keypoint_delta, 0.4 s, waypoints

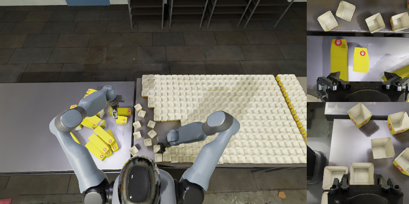R 29 1269 305, -35 94 -1, -4 0 100, 54. L -288 1157 558, -1 100 0, 3 0 -100, 103. Camera 1328, 0 87 50, 100 0 0

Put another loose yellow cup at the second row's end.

R504508500499500504498499495 L499500500503501496502500505
